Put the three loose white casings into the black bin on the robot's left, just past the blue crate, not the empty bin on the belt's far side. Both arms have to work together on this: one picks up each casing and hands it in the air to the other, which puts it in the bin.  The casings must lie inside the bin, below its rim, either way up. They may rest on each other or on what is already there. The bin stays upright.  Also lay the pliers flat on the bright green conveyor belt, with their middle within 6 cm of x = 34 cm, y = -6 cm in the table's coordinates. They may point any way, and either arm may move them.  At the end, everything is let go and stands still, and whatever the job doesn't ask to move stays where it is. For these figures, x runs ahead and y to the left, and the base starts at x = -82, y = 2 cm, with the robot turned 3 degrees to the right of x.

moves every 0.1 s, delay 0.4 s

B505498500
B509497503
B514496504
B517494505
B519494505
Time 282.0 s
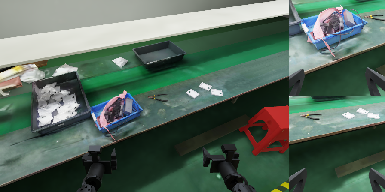C544 R576657325501537593600498500089e571645166 L453658325501538592600500499089e458645167 E500544

B519493506
B519494506
B519494506
B519494506
B519494505
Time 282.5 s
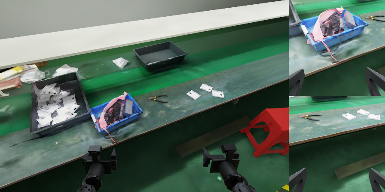C544 R578655326500537593600498501089e572643167 L454656325501538592600500499089e460643166 E500544

B519493505
B519493506
B519493506
B519493506
B519494506
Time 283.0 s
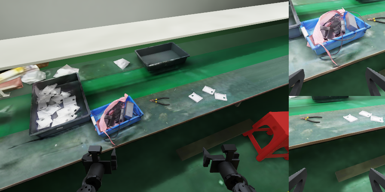C545 R580660327501537593600498500089e574648168 L456661327501538592600500499089e461648168 E500544

B519494505
B519494505
B519494505
B519493506
B519493506
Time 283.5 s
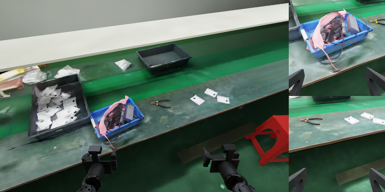C545 R578658326500537593600498501089e572646167 L454659325501538592600500499089e460646166 E500544

B519493506
B519494506
B519494506
B519494506
B519494505
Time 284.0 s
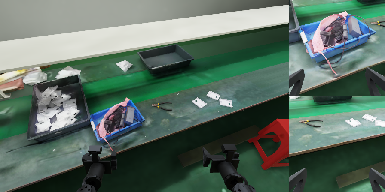C545 R578659326499537593600498502089e575647167 L454660324500538592600500500089e462647165 E500544

B519493505
B519493506
B519493506
B519493506
B519494506
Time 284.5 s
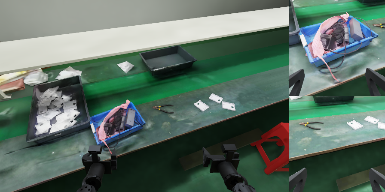C545 R580661327500537593600498501089e575650168 L456663326501538592600500499089e462650167 E500544

B519494505
B519494505
B519494506
B519493505
B519493506
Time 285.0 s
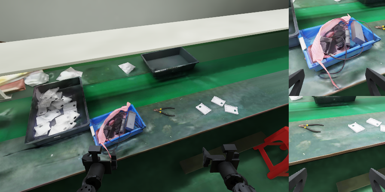C544 R576656324501537593600498500089e570645165 L452658324501538592600500499089e457645165 E500544

B519493506
B519493506
B519494505
B519494505
B519494506
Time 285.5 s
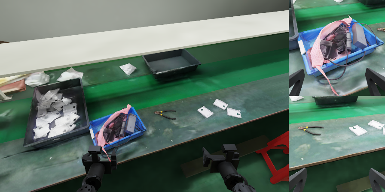C544 R579657326499537593600498502089e575646167 L455659325500538592600500500089e463646166 E500544

B519494506
B519493506
B519493505
B519493505
B519493505
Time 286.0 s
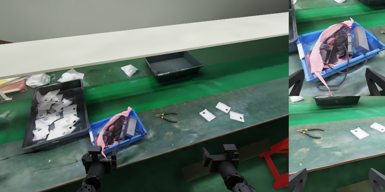C545 R579657324500537593600498501089e574646165 L455659323501538592600500500089e462646164 E500544

B519494506
B519494506
B519494506
B519493506
B519493505
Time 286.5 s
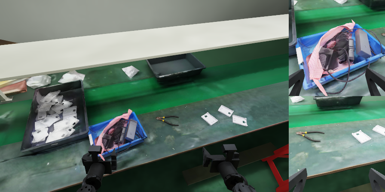C545 R576654327500537593600498501089e571642168 L452656326501538592600500499089e458642168 E500544

B519493506
B519493506
B519494506
B519494505
B519494505
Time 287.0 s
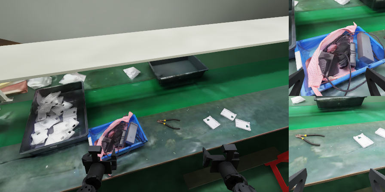C544 R580657326499537593600498502089e576645167 L456658324500538592600500500089e464645166 E500544

B519493505
B519493506
B518493506
B518493506
B518494506
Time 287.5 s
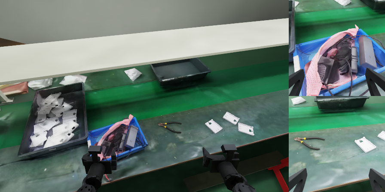C544 R579656326500537593600498501089e575644167 L456657325500538592600500500089e463644166 E500544

B519494506
B519494505
B519493505
B519493505
B519493506
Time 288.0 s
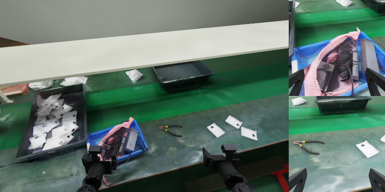C545 R580657322500537593600498501089e575645163 L456658321501538592600500499089e463645163 E500544

B519493506
B519494506
B519494506
B519494505
B519493506
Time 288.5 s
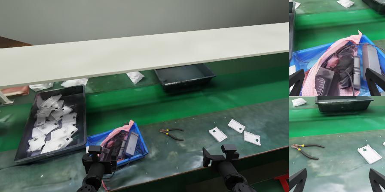C544 R582658328500537593600498501089e578646169 L458659327500538592600500500089e465646168 E500544

B519493506
B519493506
B519493506
B519494505
B519494505
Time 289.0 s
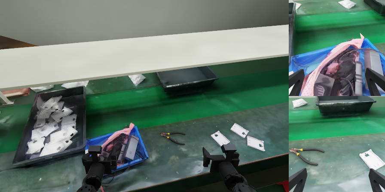C545 R579659323500537593600498501089e574647164 L455661322501538592600500499089e462647163 E500544

B518494505
B518493506
B518493506
B519493506
B519493506
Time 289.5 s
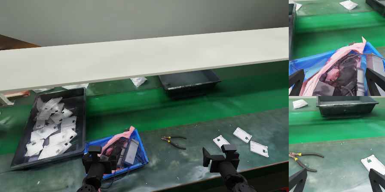C544 R579654327499537593600498502089e575643168 L455656326500538592600500500089e463643167 E500544

B519493505
B519493505
B514495504
B509496502
B505498501
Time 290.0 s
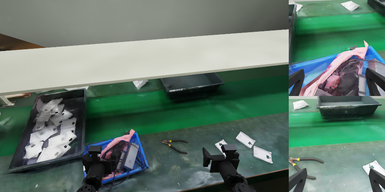C545 R582658326500537593600498501089e577646167 L458660325500538592600500500089e465646166 E500544

hold
hold
hold
hold
R495499502498498500460
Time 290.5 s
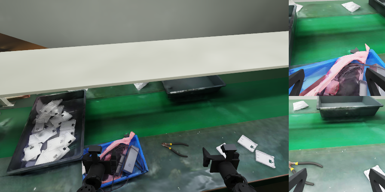C544 R576655325501537593600498500089e570644167 L452657325501538592600500499089e458644167 E500544

R490499504497497501460
R487501506495494502465
R485501508495492503485
R486504509494490505500
R485507508493489506500
R485509508493489506500
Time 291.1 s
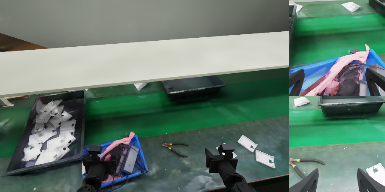C544 R573657326496542591600499504042e572645168 L452657325501538592600500499089e458644167 E500544

R486509509494489506500
R486509509495488506500
R486510509495487506500
R486511508496487504500
R487511508497487502500
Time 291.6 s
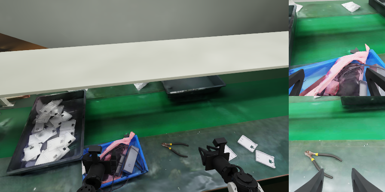C544 R565661329475550583597512522039e580647176 L452657325501538592600500499089e458644167 E500544

R487511508497487500500e537498524
R489511508497487498500e539496527
R490511508497486493500
R491512509497486490500
R490511509498486488500
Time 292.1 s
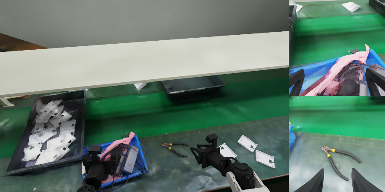C544 R556666331453553570588522543039e592648186 L452657325501538592600500499089e458644167 E500544

R491511510498487486500
R493512510497487484500
R492512510496487484500e533487545
R495511510497487486500e531485545
R499511511497487487500
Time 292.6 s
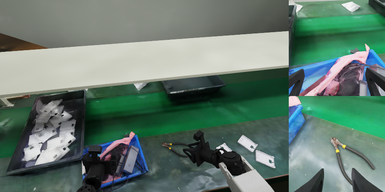C544 R549674334447565554578512562039e608645201 L452657325501538592600500499089e458644167 E500544

R504506510498493492500
R505505509500497495500
R502508504500498497500
R499514499499498498500
R500510500499499499500
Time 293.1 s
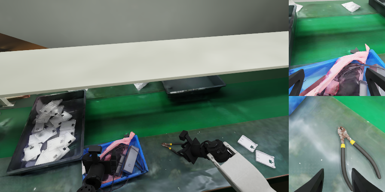C544 R545681336452579538564502577039e619640217 L452657325501538592600500499089e458644167 E500544

R501507501
R500506502
R500507502
R500508501e503498503
R499506500e503498503
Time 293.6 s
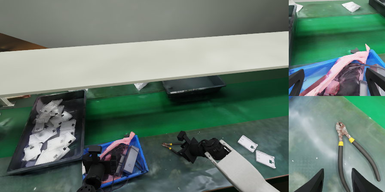C544 R545685336454581536563501578039e621639220 L452657325501538592600500499089e458644167 E500544

R499502501
R503500502
R502499503
R502499502
R501499502
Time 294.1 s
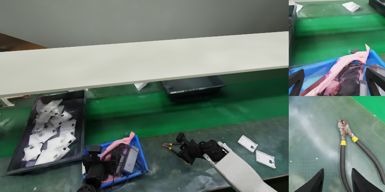C544 R544688336453581535562501579039e621639221 L452657325501538592600500499089e458644167 E500544

R501499502
hold
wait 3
R495505506500501499500
R489511512
R486513515500502500500
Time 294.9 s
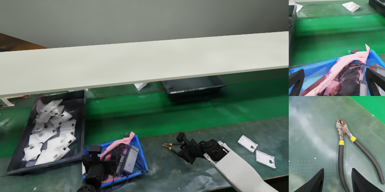C544 R545688336454581536562501578039e620639222 L452657325501538592600500499089e458644167 E500544

R483512511
R487510509500502501500
R493507505
R496507502
R498508500
R499509500
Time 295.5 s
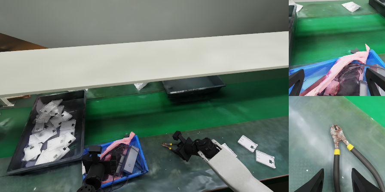C544 R541693342455581537564501577039e615642225 L452657325501538592600500499089e458644167 E500544

R498508499
R496506499
R497506499
R497507499e502499502
R498505499e503498502
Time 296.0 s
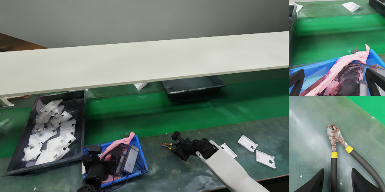C544 R541697343456581538565500576039e613643226 L452657325501538592600500499089e458644167 E500544

R497502499500499500460
R501501500500500499460
R500500500500500500474
R500500500500500500492
R499501500500500500492
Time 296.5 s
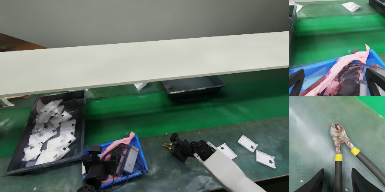C544 R539699342455581537565500576026e613643226 L452657325501538592600500499089e458644167 E500544

R500501499500500500492
R500492500
R500484500
R501478507
R500473516
R501476528502501501492
R502477537502502501492
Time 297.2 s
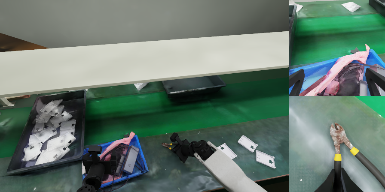C544 R540698342456582537565501576009e613642228 L452657325501538592600500499089e458644167 E500544

R503483540
R501487540501502501492
R499489540
R498491538
R499491539501501501492
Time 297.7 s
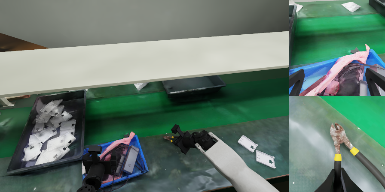C544 R543690354458582538567500575009e613641235 L452657325501538592600500499089e458644167 E500544

R500492540
R500493541502501500492
R500494541502501500492
R500495540
R500497539501501501492e487488532
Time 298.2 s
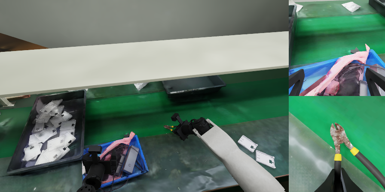C544 R544689371458582538569501573009e608638250 L452657325501538592600500499089e458644167 E500544

R500498537
R499498533
R498497524
R496501517
R496504513
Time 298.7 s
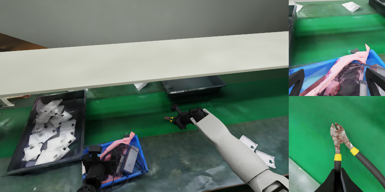C544 R546691388460583539570500571009e602634263 L452657325501538592600500499089e458644167 E500544

R497506510
R497502507
R495501505
R496501504
R496503502
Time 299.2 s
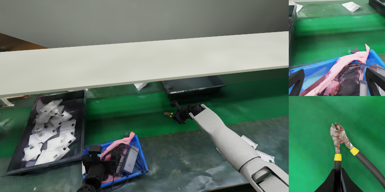C544 R547694396460582540570500571009e597631270 L452657325501538592600500499089e458644167 E500544

R496503501
R496503502
R496503502
R496500502501500501532
R496497502501500501532
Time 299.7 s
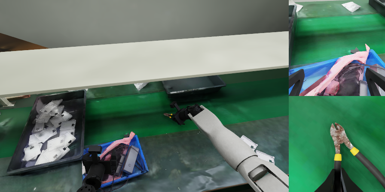C544 R547697396459582540570500571009e596631271 L452657325501538592600500499089e458644167 E500544

R496496502501500501526
R497498500501500500507
R497499500
R497499499
R498500499
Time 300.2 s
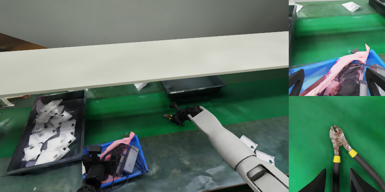C544 R546698397459582540570500571039e595631272 L452657325501538592600500499089e458644167 E500544

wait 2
R500489500
R500478500
R507472497
R516474494
R528481489499501499540
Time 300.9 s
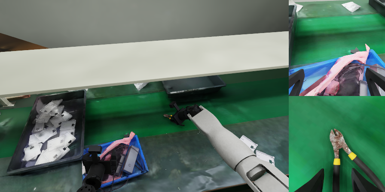C544 R545696397459581541570499571039e596631271 L452657325501538592600500499089e458644167 E500544

R534487485497501498540
R538492483496501497537
R539492484496501496518
R538492485497501497507
R537493485497501497500
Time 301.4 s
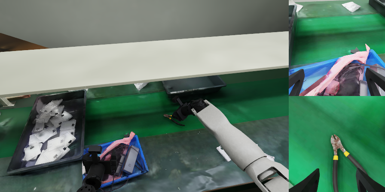C544 R551682395459581541570500571072e604630269 L452657325501538592600500499089e458644167 E500544

R538496485496501497500
R539498484496501496500
R539497485497502496500
R538497484497502496500
R538499484496501497500
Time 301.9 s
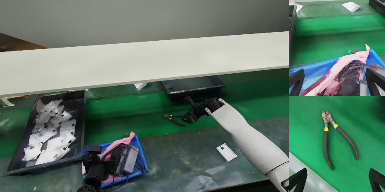C544 R567678388463586536571501570088e616627263 L452657325501538592600500499089e458644167 E500544

R538499484496501497500
R539499485496501496500
R538500484496501496500
R539500485497502497500
R539501484496502497500
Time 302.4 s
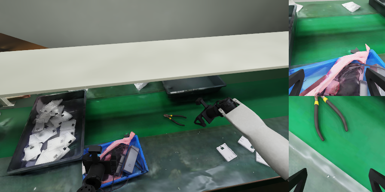C544 R585676381468589532572500569088e628622258 L452657325501538592600500499089e458644167 E500544

R538502482496501497500e523483489
R539500484497501496500e523482490
R540500485497501496500
R539499487497501496500
R538501485496501496500
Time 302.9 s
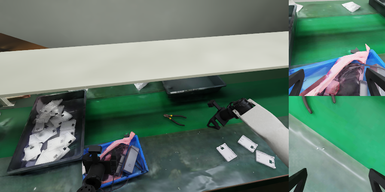C544 R601676374472592527574502568088e637616253 L452657325501538592600500499089e458644167 E500544

R539502485496501496500
R540505484496502496500
R541505484497502496500
R539506484497501496500
R539506483496501496500
